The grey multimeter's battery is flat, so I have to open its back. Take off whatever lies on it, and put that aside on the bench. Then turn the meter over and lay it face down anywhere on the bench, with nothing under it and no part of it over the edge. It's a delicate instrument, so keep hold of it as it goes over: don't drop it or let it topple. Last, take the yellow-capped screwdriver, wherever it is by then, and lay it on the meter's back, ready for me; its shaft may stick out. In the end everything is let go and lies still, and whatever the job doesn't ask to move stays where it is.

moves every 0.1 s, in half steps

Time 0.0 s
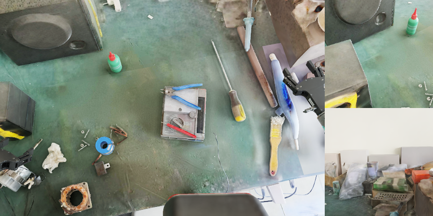C574 R589687333470523593595500531064e586682214 L410689281521581555593500464065e411662208

R481514492489496487460
R465528484479494477460
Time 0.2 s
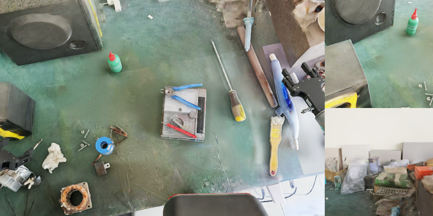C574 R586689332470530591595498532043e586682215 L410689281521581555593500464065e411662208

R446540478469488462472
R434548473461486454491e557486529
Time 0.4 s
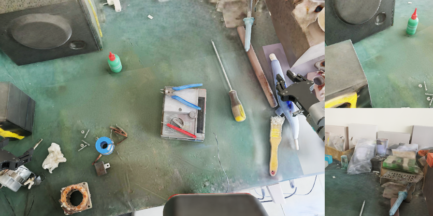C574 R579694329471545584592491537025e589682217 L410689281521581555593500464065e411662208

R421538478459482452500e568482572
R422532483462478451500
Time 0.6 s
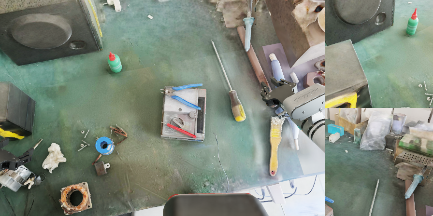C574 R570699326474563573587483545025e595680225 L410689281521581555593500464065e411662208

R417518477464476457500
R413510468465476464500
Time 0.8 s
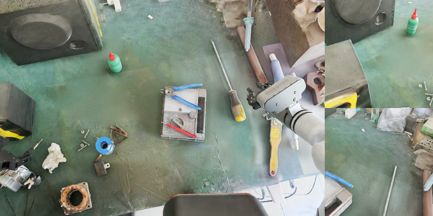C574 R561702323478576561581479555025e595677240 L410689281521581555593500464065e411662208

R420504443466476468500
R426500420466476470500e466448615
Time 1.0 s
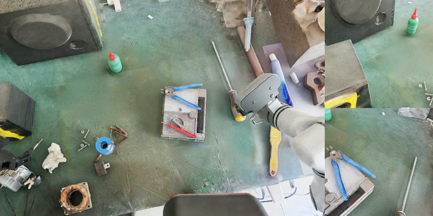C574 R553702315483586549574478564025e592672253 L410689281521581555593500464065e411662208

R426502408465474474500e453446602
R428502408465472474500
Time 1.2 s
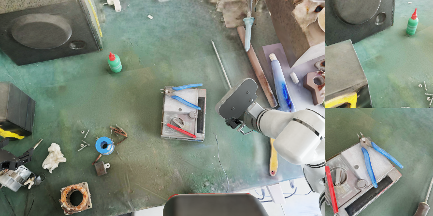C574 R547703308486591539567480571025e588668261 L410689281521581555593500464065e411662208

R420510417461470475500
R414516428456464476500
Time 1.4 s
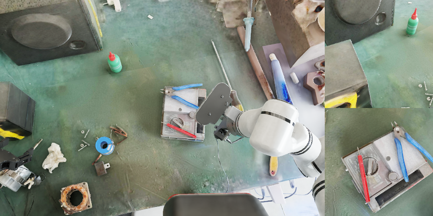C574 R537705297493598519556488582025e579661271 L410689281521581555593500464065e411662208

R424514444461470481500
R436514455468476487500e441450534
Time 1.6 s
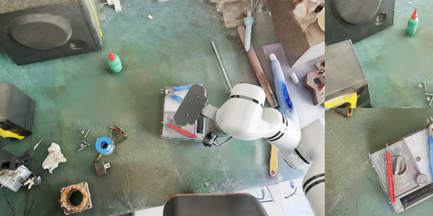C574 R530707291498600504546497589025e571656275 L410689281521581555593500464065e411662208

R464508478483488492500e477464521
R490498500
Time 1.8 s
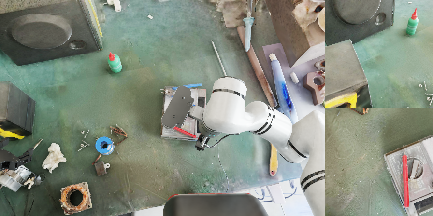C574 R527707289500600500543500590025e569653277 L410689281521581555593500464065e411662208

R501498504
hold
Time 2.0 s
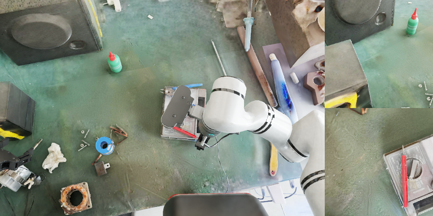C574 R527707289500600500543500590025e569652277 L410689281521581555593500464065e411662208

hold
R484510509500500502500
R467518519497498503500
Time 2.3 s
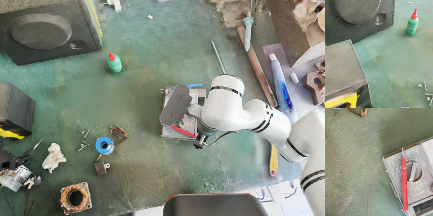C574 R525709291500600499543501590025e568652277 L410689281521581555593500464065e411662208

R456530525495498503500
R451538528496500501500e479472514
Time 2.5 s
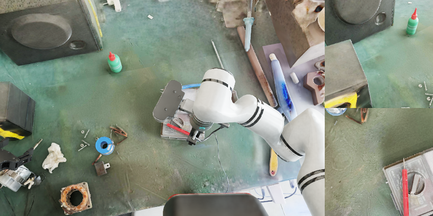C574 R522711293499600497543503590025e566651278 L410689281521581555593500464065e411662208

R464534516e489474512
R480522514500500502500
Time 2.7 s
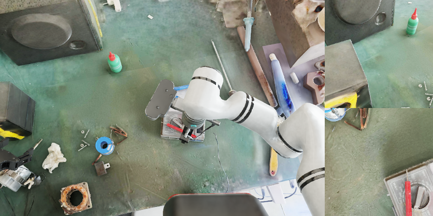C574 R517716295499600496542504590025e565648279 L410689281521581555593500464065e411662208

R494512507
R498504502
